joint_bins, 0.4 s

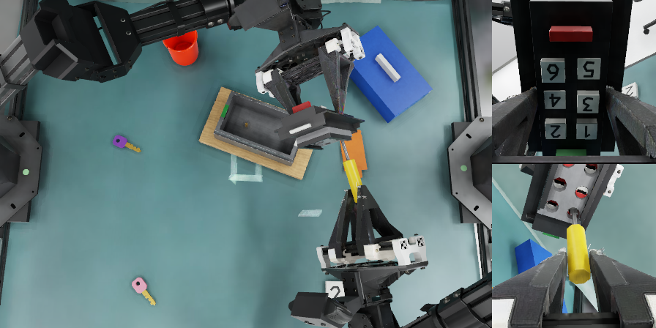R joints 45 24 20 -65 117 80, -68 -153 190, 99 15 3, 5 -51 86, 15. L joints 25 57 -47 -89 104 137, 41 -104 205, -98 -18 3, -17 79 -60, 48. Camera -149 -7 769, 21 1 -98, 0 -100 -1

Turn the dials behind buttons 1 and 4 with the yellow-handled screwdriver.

128 128 129 129 127 223 0 128 128 128 128 128 128 14
